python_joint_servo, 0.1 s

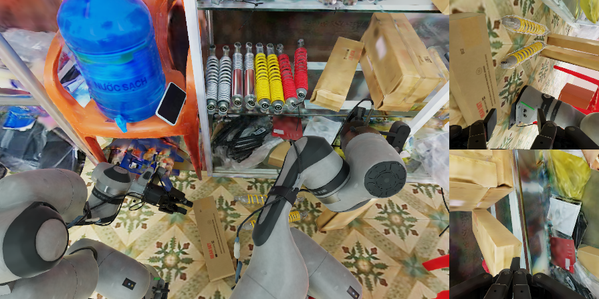R joints -46 -77 18 -159 46 136 56, 367 -409 562, 82 -25 -52, -50 15 -85, 0. L joints -25 -19 32 -167 -53 111 41, 239 104 211, -23 -86 -46, 14 -49 86, 57. Camera -119 -43 1143, 56 0 -83, -1 -100 -1
right.servo_j([-0.800, -1.341, 0.312, -2.784, 0.806, 2.376, 0.972])
right.gripper.move(0.000)
left.servo_j([-0.433, -0.327, 0.559, -2.918, -0.923, 1.944, 0.719])
left.gripper.move(0.057)

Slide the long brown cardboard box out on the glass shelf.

left.servo_j([-0.408, -0.609, 0.432, -2.934, -0.912, 1.929, 0.448])
left.gripper.move(0.015)
